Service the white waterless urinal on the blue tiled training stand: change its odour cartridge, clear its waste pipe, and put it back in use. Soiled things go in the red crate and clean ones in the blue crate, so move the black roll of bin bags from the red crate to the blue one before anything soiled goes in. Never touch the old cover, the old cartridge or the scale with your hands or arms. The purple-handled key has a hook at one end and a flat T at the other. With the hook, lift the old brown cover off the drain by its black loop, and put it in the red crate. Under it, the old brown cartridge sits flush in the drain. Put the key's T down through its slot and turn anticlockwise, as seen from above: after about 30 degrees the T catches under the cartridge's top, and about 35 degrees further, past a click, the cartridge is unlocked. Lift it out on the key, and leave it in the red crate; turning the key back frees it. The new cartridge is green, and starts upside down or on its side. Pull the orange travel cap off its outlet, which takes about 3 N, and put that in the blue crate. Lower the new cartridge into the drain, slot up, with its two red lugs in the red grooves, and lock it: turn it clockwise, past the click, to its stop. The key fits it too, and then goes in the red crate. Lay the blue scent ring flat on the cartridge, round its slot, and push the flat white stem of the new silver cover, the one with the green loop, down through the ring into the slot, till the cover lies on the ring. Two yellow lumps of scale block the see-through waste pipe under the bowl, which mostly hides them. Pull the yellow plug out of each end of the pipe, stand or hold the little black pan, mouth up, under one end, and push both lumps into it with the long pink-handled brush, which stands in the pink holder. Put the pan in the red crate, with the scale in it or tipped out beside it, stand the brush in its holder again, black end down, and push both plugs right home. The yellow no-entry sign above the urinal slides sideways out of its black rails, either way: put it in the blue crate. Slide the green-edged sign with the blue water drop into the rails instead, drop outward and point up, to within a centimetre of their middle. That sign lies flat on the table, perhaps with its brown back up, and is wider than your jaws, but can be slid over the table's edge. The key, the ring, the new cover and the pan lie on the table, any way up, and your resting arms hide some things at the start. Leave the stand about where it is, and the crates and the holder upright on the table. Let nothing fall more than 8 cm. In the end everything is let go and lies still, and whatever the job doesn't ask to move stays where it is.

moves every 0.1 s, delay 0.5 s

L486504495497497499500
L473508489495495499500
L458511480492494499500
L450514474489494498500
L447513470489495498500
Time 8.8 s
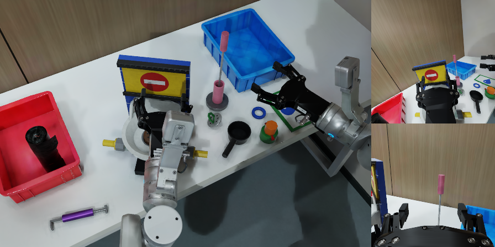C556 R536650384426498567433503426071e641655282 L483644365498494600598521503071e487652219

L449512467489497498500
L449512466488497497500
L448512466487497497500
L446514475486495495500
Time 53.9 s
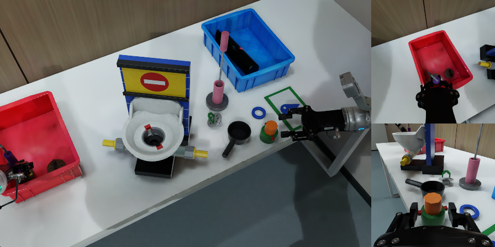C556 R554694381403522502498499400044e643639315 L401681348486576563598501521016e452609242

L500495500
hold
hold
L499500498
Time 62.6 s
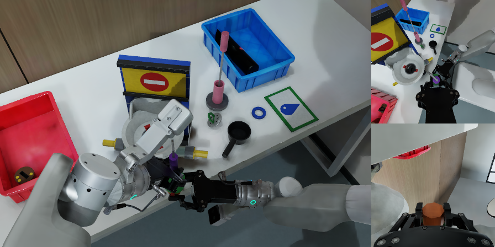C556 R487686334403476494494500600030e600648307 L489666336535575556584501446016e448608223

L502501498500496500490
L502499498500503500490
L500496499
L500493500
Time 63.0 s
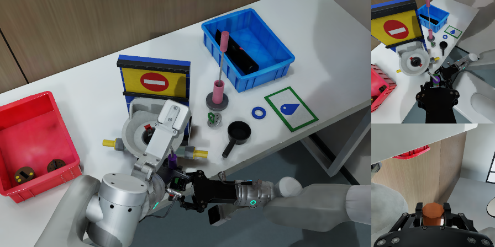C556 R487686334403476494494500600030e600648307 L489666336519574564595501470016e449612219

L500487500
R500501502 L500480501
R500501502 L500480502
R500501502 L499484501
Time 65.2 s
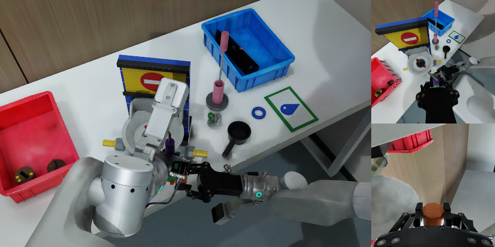C556 R494680342405470501495522597029e609648308 L486654341516574565597501476016e449612224

R540486544468505517490 L500520527494493503490
R538491545467506518490 L501515520495496503490
R533497542468506520490 L501508511497498502490
R530500541469507521490 L502502505
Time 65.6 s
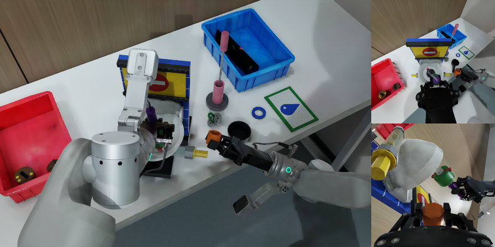C556 R512669362411462524494564577029e625650308 L477653356505569572600496497016e452615232

R525504539469508522490 L501500501e496491502
R522506537470508523490 Le495489502
R519508535471508523490 L496497501
R519508535471509524490 L498498501
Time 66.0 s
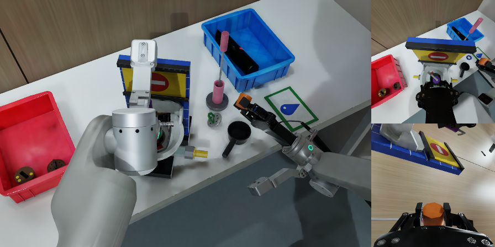C556 R530664384428458555473590534029e630651303 L476660364497574567600500505016e456617243

R518508535471510524490
R516508535471510523490
R516508537470511522490
R515507538470511522490
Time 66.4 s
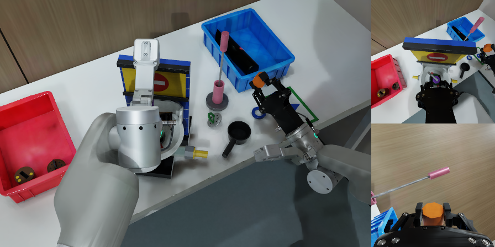C556 R538666399448466578448586503029e626654299 L476660364497574567600500504016e455616244

R512504541470512521490e476494515 Le497492501
R511504543470513518490e473487526 Le496492500
R504501543469512515490 L498499500
R501504543467513513490
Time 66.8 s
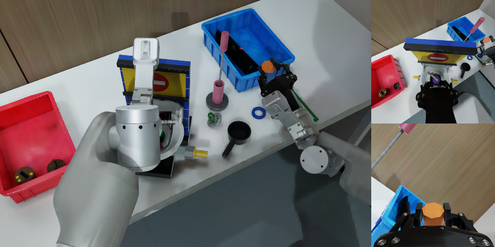C556 R546672415470493595422559479029e619655297 L476660365497574567600500504016e455615244

R498511539471512511490
R497520536474511509490
R499531520485506504490
R498530508496502502490
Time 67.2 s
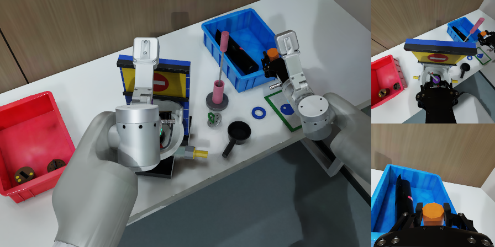C556 R552678431485534593406524476029e607649305 L476660365497574567600500504016e455614244

R500529498
R500515499
R499504501501499500514 Le498494501
R499501500500499499511 Le498495501
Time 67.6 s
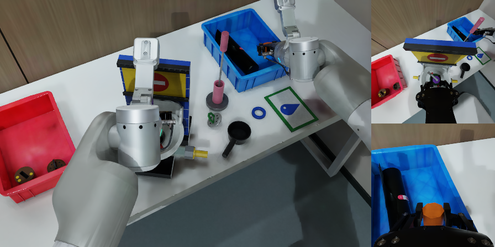C556 R551686445492562578401505486029e593633321 L476660365497574567600500504016e455614244

R500500500500499499508
hold
L501502499
hold
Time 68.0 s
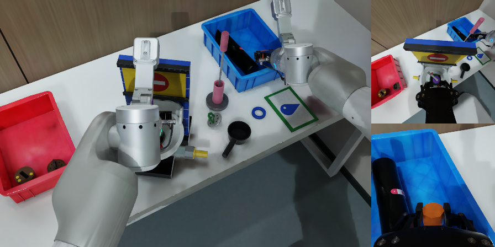C556 R551694445492563577401504486031e591627326 L477660365497574567600500504016e454613244

hold
hold
hold
hold
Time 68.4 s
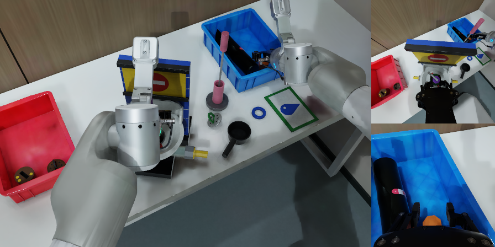C556 R551694445492564577401505485039e591626326 L476660365497574567600500505016e454612244

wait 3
L500506500500503499490
L501513499500505499490
L496514498
L498512498
L498508499499495500490
L498506500499490500490
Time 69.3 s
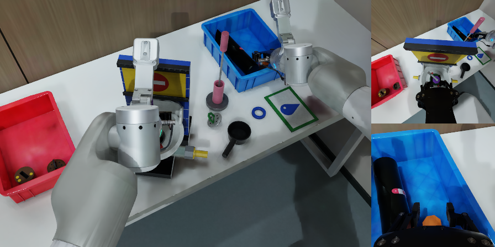C556 R551694445491563577401505485039e591627326 L477661365499574567600499502016e454612244

L503503502500488500490
L504503501500488500490
L503503501500490499490
L502503500500491499490
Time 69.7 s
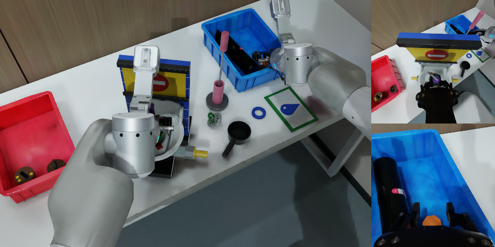C556 R551694445491563577401505485039e591627326 L475665364498574567600500503016e454613244

L502504500500491500490
L502504500500491500490
L503506499499499499490
L503507499499507499490
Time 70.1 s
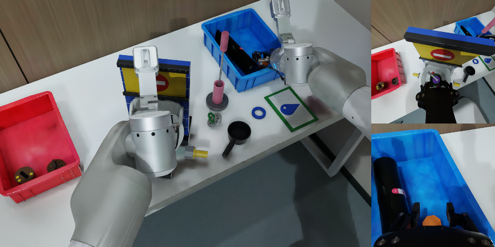C556 R551694445491563577401505485039e591627326 L475665365485574566598500522016e458618247

L502507498499506500490
L502506498
L500503499
L500502499
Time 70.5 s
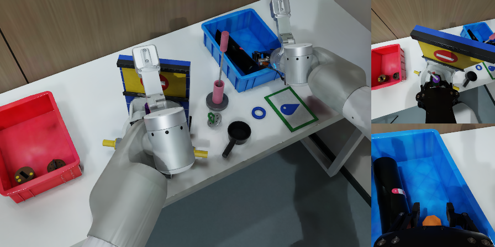C556 R551694445491563577401505485039e591627326 L475665365480574565596500529016e459619248

L500502499
hold
hold
hold
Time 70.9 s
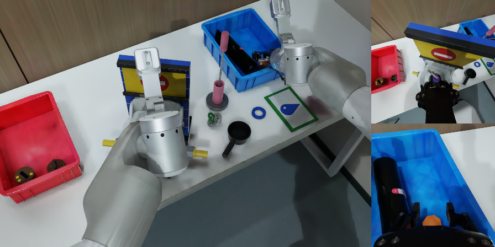C556 R551694445491563577401505485039e591627326 L476667365484574565597500524015e458619247

L500506500
L500511500
L500513500
L500513500
L500508500500507500490
L501503501500515500490
L500500500499522499490
L501500499499527499490
L501500499500529500490
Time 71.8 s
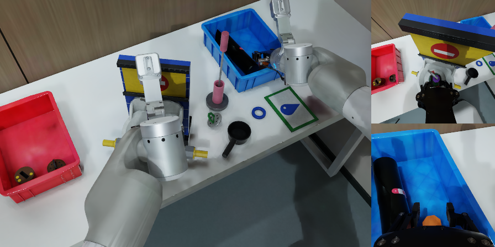C556 R551694445491563577401505485039e591627326 L476671365485574566598500522016e458618246

L501500499500529500490
L500500499499528500490
L500499499499529500490
L500499500500529500490
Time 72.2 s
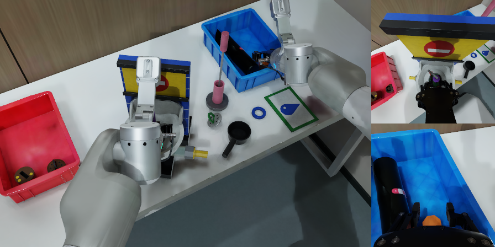C556 R551694445491563577401505485039e591627326 L477671365505574567600500493016e455613245

L500499501500529501490
L501499500502528502490
L501499500504528503490
L501500500504522502490
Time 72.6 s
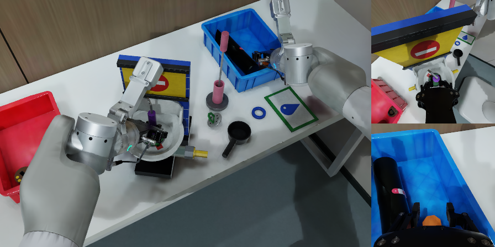C556 R551694445491563577401505485039e591627326 L477671364537574556584499446016e454604250

L501500500503515502490
L501498502499503500490
L500496505494492499490
L500492504496493499490
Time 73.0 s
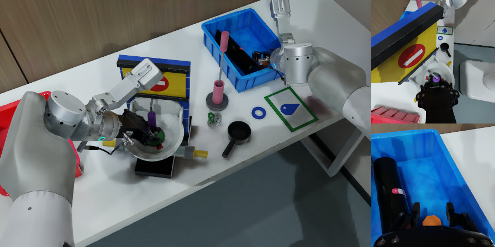C556 R551694445491563577401505485039e591627326 L478671363556573540555504416016e460602262

L500488502
L493481497500497499490
L486474492500494499490
L482476491501494500490
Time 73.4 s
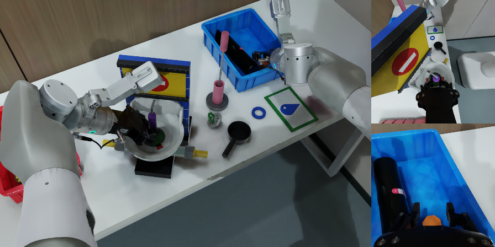C556 R551694445491563577401505485039e591627326 L478672363557574536553501415016e464601267

L485480491501496500490
L493488496
L497493500
L500497502
